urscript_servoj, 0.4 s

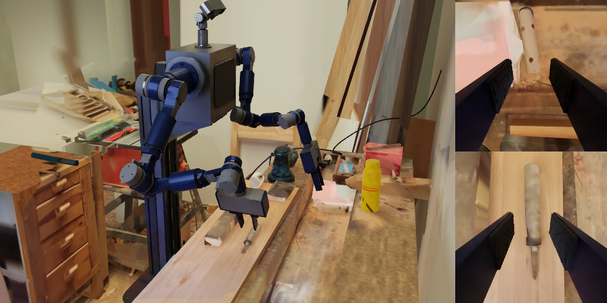R joints -96 46 108 -107 76 105 -81, 379 -382 139, 2 47 -88, 100 -1 1, 40. L joints -101 -127 124 -75 35 90 -37, 536 70 114, 33 0 -94, 2 -100 0, 42. Torso joints 682. Base. Camera 785 -1658 884, -33 88 -34, 94 35 0
servoj([-1.6748, 0.8042, 1.8801, -1.8618, 1.3186, 1.8396, -1.4205]) # right
rq_move(137) # right
servoj([-1.7674, -2.2219, 2.1694, -1.3012, 0.6121, 1.5782, -0.6526]) # left
rq_move(131) # left
set_torso([0.682])
set_base([0.000, 0.000, 0.0000])

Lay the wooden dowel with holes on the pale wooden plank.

rq_move(135) # right
servoj([-1.8903, -2.2352, 2.0671, -1.0342, 0.6282, 1.4407, -0.8306]) # left
rq_move(137) # left
set_base([0.000, 0.000, -0.0001])
